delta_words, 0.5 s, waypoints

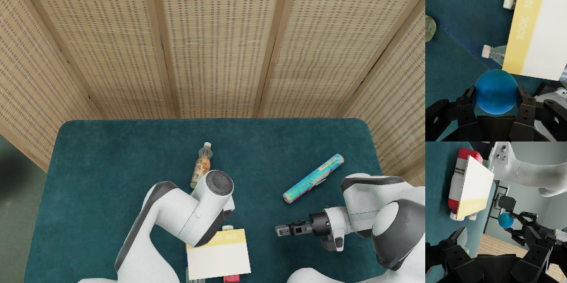R 209 1001 187, -98 17 -13, -12 -95 -29, 80. L -76 972 208, -27 96 -7, 29 1 -96, 51. Camera 1158, -1 89 46, 100 1 0

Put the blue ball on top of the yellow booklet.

R right 0 tipaway 0 open 1 L right 48 down 5 near 59 cw 6 tipleft 2 close 40
